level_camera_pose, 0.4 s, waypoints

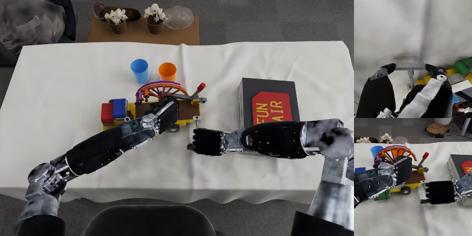R 73 742 240, -30 89 35, -95 -30 -6, 56, tips 29 -4 146, 17 76 143, 2 26 75, -14 30 76, -32 34 79. L -46 668 358, -8 52 85, 100 2 8, 19, tips -16 28 139, -5 70 136, 6 33 70, 22 35 69, 39 39 69. Camera 772, 0 91 42, 100 0 0
R518686310470589535405470494056t500500500i500500500m500500500r500500500l500500500 L488667339492552585600502508019t500500500i500500500m500500500r500500500l500500500

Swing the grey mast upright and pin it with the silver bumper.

R518686310470589535405470494011 L492661340493551585600501508000
